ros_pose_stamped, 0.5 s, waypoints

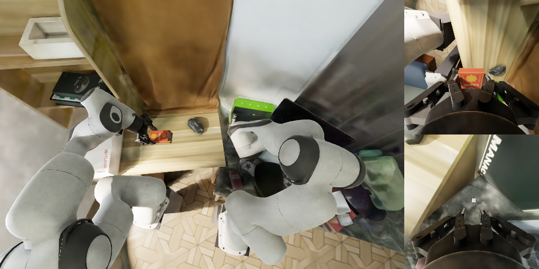R 421 -183 1, 21 23 -95, 74 -67 0, 35. L 260 261 246, 2 -50 -87, 96 25 -13, 60. Camera -3 -39 1055, 37 9 -92, 25 -97 1
right_pose: {position: {x: 0.4214, y: -0.1834, z: 0.0015}, orientation: {x: -0.901, y: -0.403, z: -0.145, w: 0.065}}
right_gripper: {position: 0.0346}
left_pose: {position: {x: 0.2604, y: 0.2607, z: 0.2458}, orientation: {x: 0.576, y: 0.775, z: -0.203, w: 0.162}}
left_gripper: {position: 0.0600}

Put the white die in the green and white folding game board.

right_pose: {position: {x: 0.4366, y: -0.1714, z: -0.0011}, orientation: {x: -0.898, y: -0.405, z: -0.157, w: 0.074}}
left_pose: {position: {x: 0.3233, y: 0.2287, z: 0.0928}, orientation: {x: 0.648, y: 0.725, z: -0.166, w: 0.164}}
left_gripper: {position: 0.0319}
